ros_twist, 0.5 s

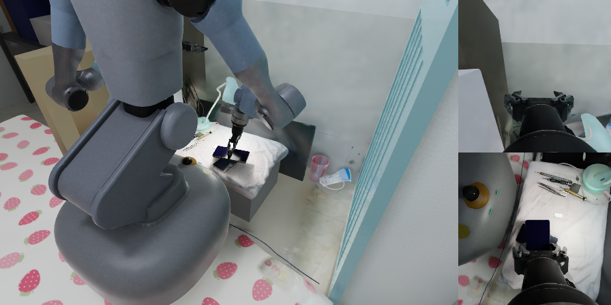R 331 -97 119, -6 16 -98, 97 25 -2, 79. L 542 214 496, 96 -14 -24, -15 -99 0, 104. Camera -499 -594 905, 66 41 -63, 53 -85 1

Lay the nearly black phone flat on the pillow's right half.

right_twist: {linear: {x: 0.138, y: -0.053, z: 0.024}, angular: {x: 0.00, y: -0.01, z: -0.17}}
right_gripper: {position: 0.064}
left_twist: {linear: {x: 0.000, y: 0.000, z: 0.000}, angular: {x: 0.00, y: 0.00, z: 0.00}}
left_gripper: {position: 0.104}
